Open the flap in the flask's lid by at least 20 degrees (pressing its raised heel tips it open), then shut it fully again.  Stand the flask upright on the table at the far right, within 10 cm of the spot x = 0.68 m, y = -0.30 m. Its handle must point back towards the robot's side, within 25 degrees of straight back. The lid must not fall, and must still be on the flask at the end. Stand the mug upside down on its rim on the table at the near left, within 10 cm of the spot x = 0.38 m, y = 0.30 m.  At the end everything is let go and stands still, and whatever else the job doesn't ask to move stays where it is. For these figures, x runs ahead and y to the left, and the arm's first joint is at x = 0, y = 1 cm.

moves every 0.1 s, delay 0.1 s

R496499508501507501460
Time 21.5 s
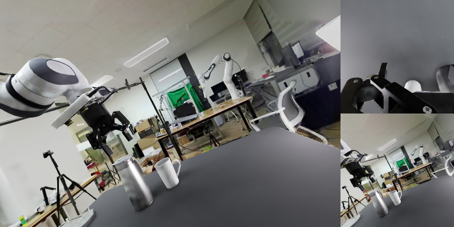C500 R453512361519598499404518519088e410405254

R493498516503514502460
R486496531505526503460
R480495543506535505460
R475494553506542507460
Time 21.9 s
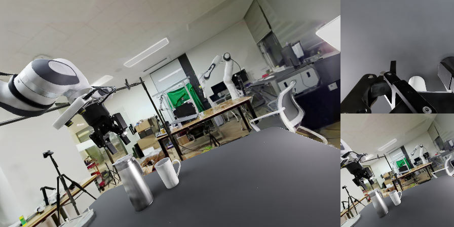C500 R451511365518598501408516534059e411405256

R474494558505547508460
R474494560503550509460
R474494561502551509465
R476495559501549509475
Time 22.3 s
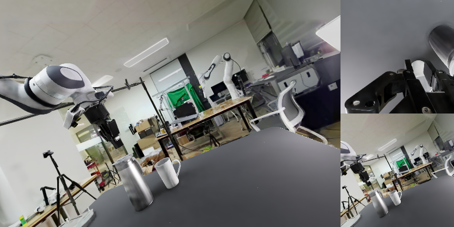C500 R443508381512599502432506573019e413406268

R477495557501547509486
R479496549500541508500
R481496543499536508500
R483497533498529507500
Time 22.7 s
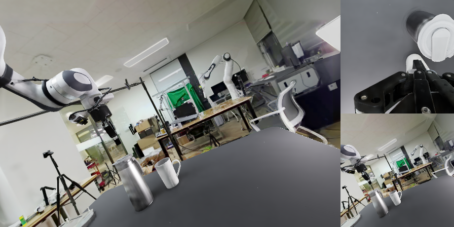C500 R437507397506600502471499596000e417408280

R486497526498523506500
R490498516498515504500
R493499508497508503500
R494499502497505503500
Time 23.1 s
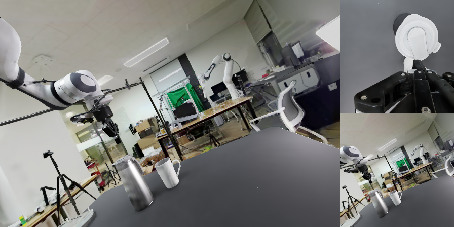C500 R434506405502600502492498600000e419411287

R495499500498503502500
R495499499498502502500
R495499498498502502500
R496500498
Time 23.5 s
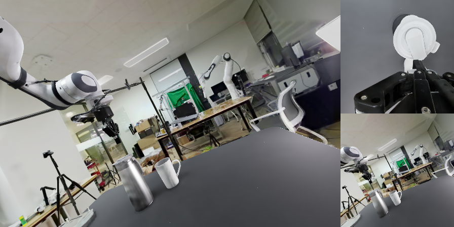C500 R433506406501600501494499600000e419411288

R497500499
hold
hold
hold
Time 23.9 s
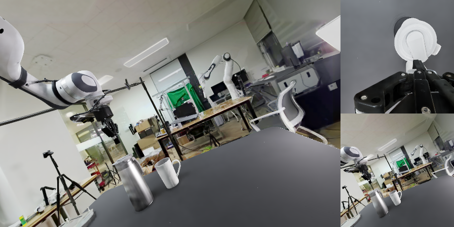C500 R432506405500600500495500600000e419411289

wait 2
R494508500500492500500
R488515500500485500500
R480526500500475500500
R477533500501469500500
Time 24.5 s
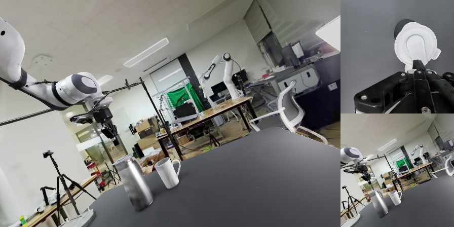C500 R430507405499600499488501599000e419412290

R482535500502473499500
R488534500502478499500
R497528499502486498500
R503522499502491498500
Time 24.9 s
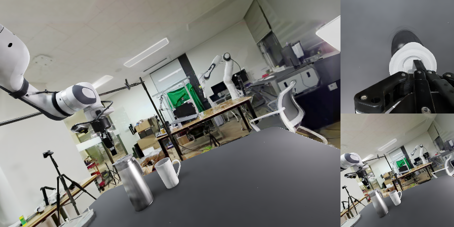C500 R422517406498600498466501594000e419413293

R506518499503494497500
R506515499503495497500
R506514498503496497500
R507514498502496497500
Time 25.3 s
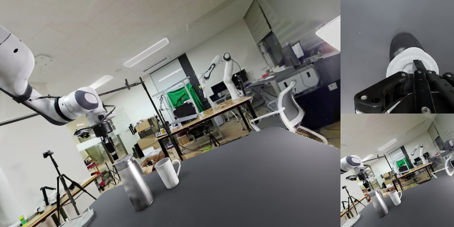C500 R422522406497600498463501593000e420414295

R507511498502496497500
R507508499502496497500
R507506499503496497500
R507506499503496497500
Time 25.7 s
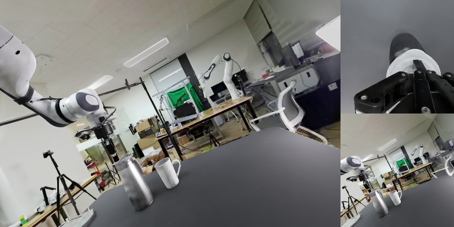C500 R422523406497600498463501593000e420414295

R507506498503496497500
R507506498502496497500
R507506496502497497500
R506506495501498497500
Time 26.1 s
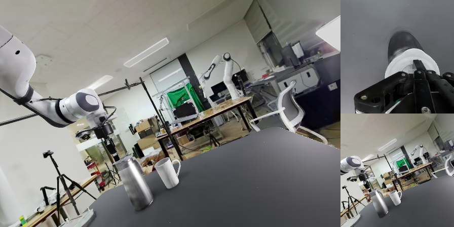C500 R422523407498600499461500592000e420414295

R505496494
R505486494
R508473497
R512462498
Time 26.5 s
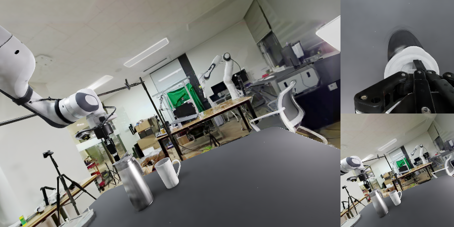C500 R422523407499600500461499592000e420414294

R521464502
R530472506
R531483507
R529491507
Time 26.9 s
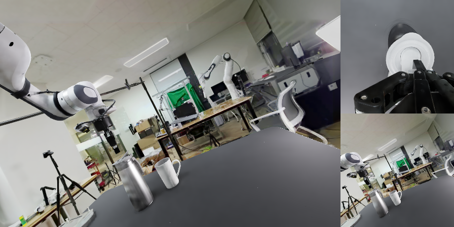C500 R427515408500600502460498592000e420413293

R519495506
R511497504
R506497503
R504496501
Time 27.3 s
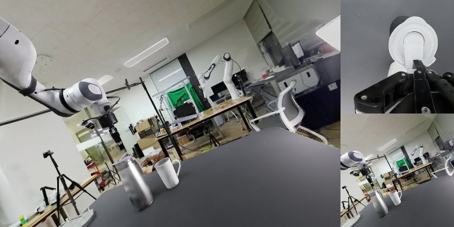C500 R432514409500600502461498592000e421414294

R504495501
R504494501
R504495501
R503497501
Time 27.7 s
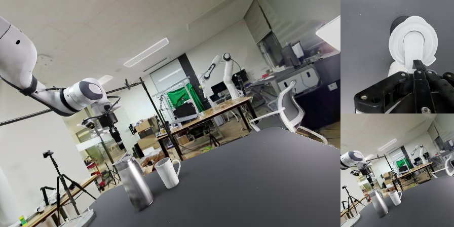C500 R433514409500600501460499592000e421414294

R502500501
hold
hold
hold
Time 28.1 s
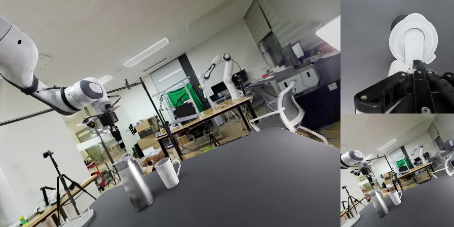C500 R433513410500600500460500592000e422414295

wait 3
R500507499
R500515499
R500520499
R500521499
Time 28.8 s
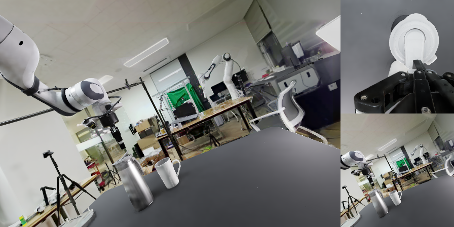C500 R433515410500600499460501592000e422415295

R500521500
R500519500
R500517499
R500517499
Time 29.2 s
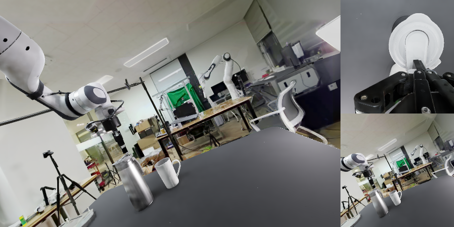C500 R433520410500600498459502591000e422416297

R500513499
R500509499
R500505499
R500504499
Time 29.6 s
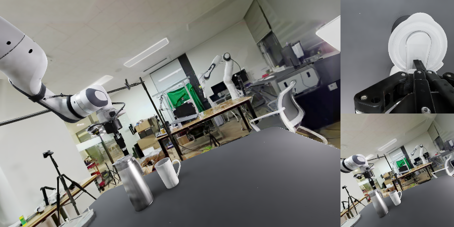C500 R433523410500600498459501591000e423416298

R499504498
R499504496
R499504496
R499504496
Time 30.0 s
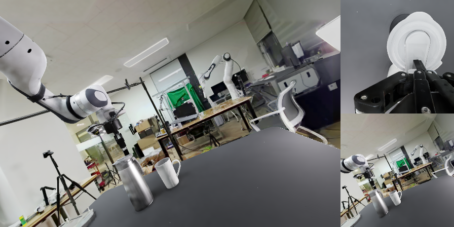C500 R434523410500600500459500591000e423416298

R499504497
R499504497
R499504497
R499504497
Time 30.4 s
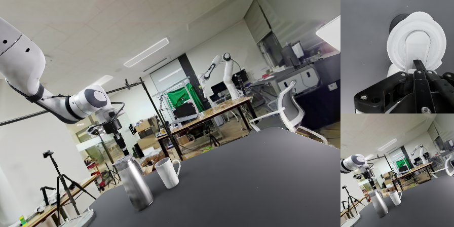C500 R434523410501600501459499591000e422416297

R499504497
R499492498498500501500
R499481498498499501500
R499477505498488501540
R500473513498477501540
R500474522498467501540
R500479528498461501540
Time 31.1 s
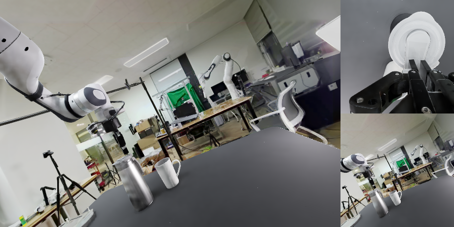C500 R434520411501600501448499585017e422416297

R500486532498459501535
R500492535498458501526
R501497533498462501516
R502500530498466502507
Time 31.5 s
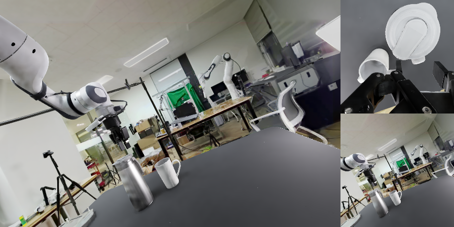C500 R433517417502600502419501558054e423418301

R502510522498476502500
R502518515498484502500
R502525510498491502500
R501529509499495502500
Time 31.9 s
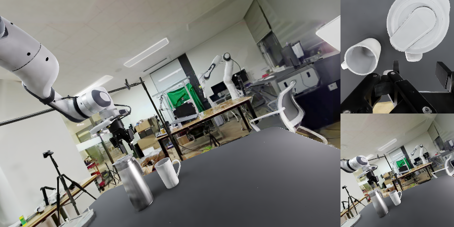C500 R433523421502600500407502537057e425422306

R501530508500497502500
R501531506
R501526505
R501521504
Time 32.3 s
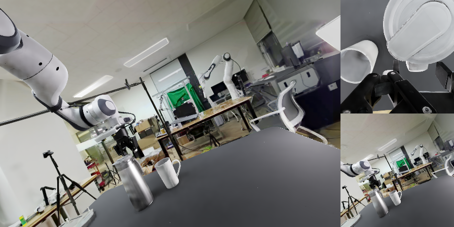C500 R432535421501600499406501535057e426426310

R502509505
R503500506
R504494506
R504492506
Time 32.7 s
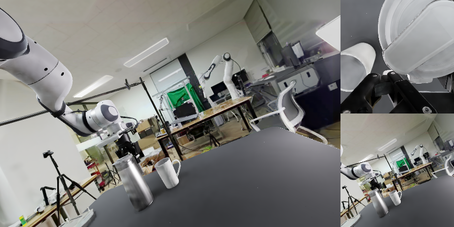C500 R432540421501600499406501534057e427427312

R504492506
R504492506
R503492506
R502493505
R500495503
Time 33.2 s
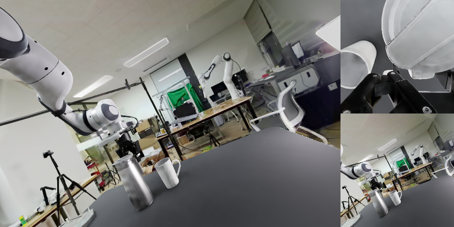C500 R433539422501600500406501535057e428427312

R499498500
hold
R499501498
hold
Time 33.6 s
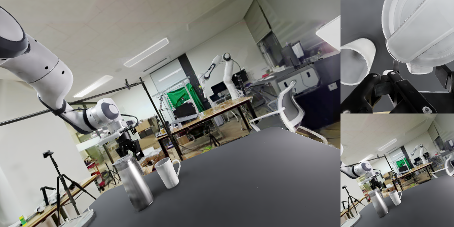C500 R433538423500600500406500534057e428427312

hold
hold
hold
hold
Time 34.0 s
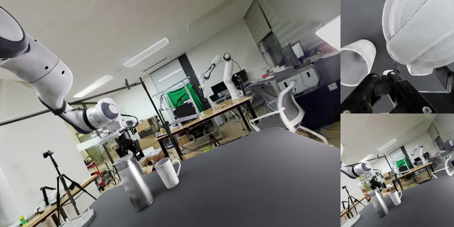C500 R433538422500600500406500534057e428427312

R500501501500500500460
R500501501500500500460
R500501500500500500460
R500500500500500500460
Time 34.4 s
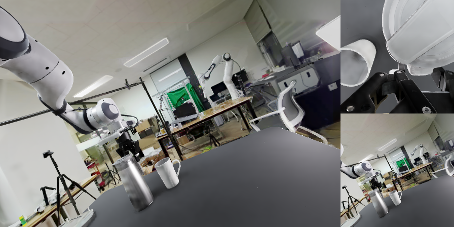C500 R433538423500600500406500534038e428427312

R500500500500500500466
R500500500500500500474
R500500500500500500473
R500500500500500500473
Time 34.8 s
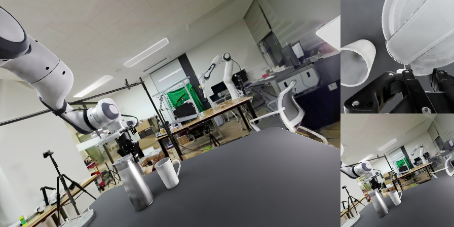C500 R433538423500600499406500534026e428427312

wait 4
R500488500499500502490
R500476500497500504490
R502462499495502506490
R502451500495505508490
R511446496497514508490
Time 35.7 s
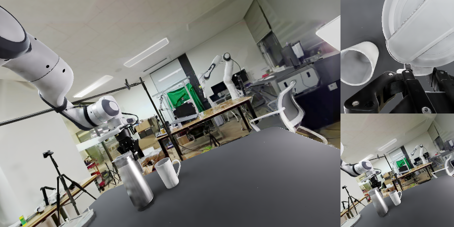C500 R434534422499600495406500535026e429427312

R519445491499522507490
R528446484500531505490
R534445478500537503490
R536447475501540502490
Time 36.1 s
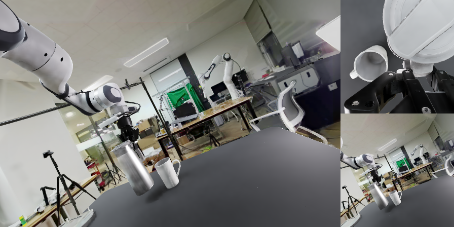C500 R442521420493600494415497553025e431425309

R536448474501541502490
R535453473501541502490
R534457471501542502490
R534463471501542502490
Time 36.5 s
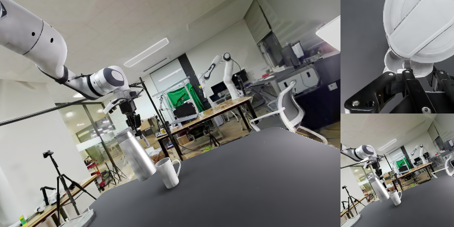C500 R456508415491600497441497581025e432421302

R535467471501542501490
R534473471502542502490
R533476471502542502490
R533481472502542502490
